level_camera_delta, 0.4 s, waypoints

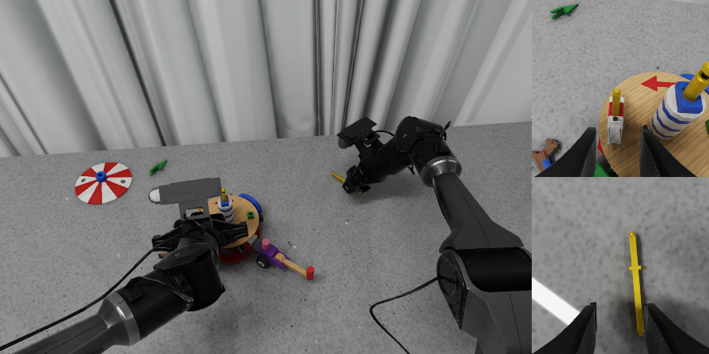R 189 619 530, -31 91 27, 75 6 66, 31. L -110 545 374, -13 64 75, 98 -1 18, 27. Camera 654, 0 75 66, 100 0 0

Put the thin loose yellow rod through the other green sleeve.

R507484507508501496501 L500500500500500500499
